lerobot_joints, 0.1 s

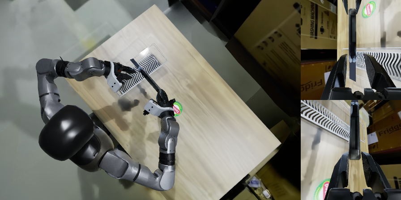R joints -20 -66 10 -25 12 10 36, 312 -116 140, 62 64 -45, 69 -17 70, 21. L joints -67 65 -42 -34 -12 35 -47, 300 17 178, 45 -65 -61, -68 19 -71, 29. Camera 148 -177 1027, 13 9 -99, 57 -82 0
{"right_j1.pos": -19.7, "right_j2.pos": -65.9, "right_j3.pos": 10.3, "right_j4.pos": -25.0, "right_j5.pos": 11.8, "right_j6.pos": 9.8, "right_j7.pos": 36.0, "right_grip.pos": 26, "left_j1.pos": -66.6, "left_j2.pos": 64.7, "left_j3.pos": -41.6, "left_j4.pos": -33.9, "left_j5.pos": -12.3, "left_j6.pos": 35.1, "left_j7.pos": -47.3, "left_grip.pos": 35}

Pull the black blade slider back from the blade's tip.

{"right_j1.pos": -20.6, "right_j2.pos": -66.1, "right_j3.pos": 9.5, "right_j4.pos": -25.1, "right_j5.pos": 12.0, "right_j6.pos": 9.7, "right_j7.pos": 35.9, "right_grip.pos": 0, "left_j1.pos": -67.7, "left_j2.pos": 64.8, "left_j3.pos": -40.9, "left_j4.pos": -33.1, "left_j5.pos": -12.1, "left_j6.pos": 35.6, "left_j7.pos": -47.3, "left_grip.pos": 34}
